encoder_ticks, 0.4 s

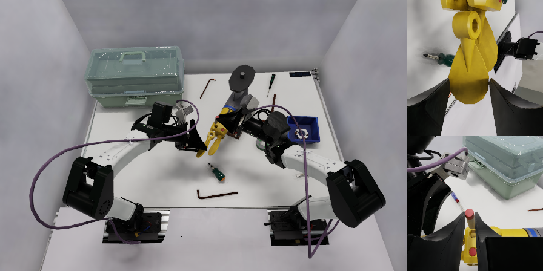R joints 30 78 36 48 -31 5, 308 -22 248, 48 87 8, 88 -48 -2, 12. L joints -24 82 51 -18 47 -28, 238 51 157, 11 -85 -52, -31 -52 79, 52. Camera -167 25 946, 50 2 -87, -1 -100 -2
2386,2932,2458,2589,1695,2101,12,1775,2984,2632,1843,2586,1734,52

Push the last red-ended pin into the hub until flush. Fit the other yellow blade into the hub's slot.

2380,2937,2446,2598,1689,2105,0,1775,2985,2632,1843,2586,1734,10
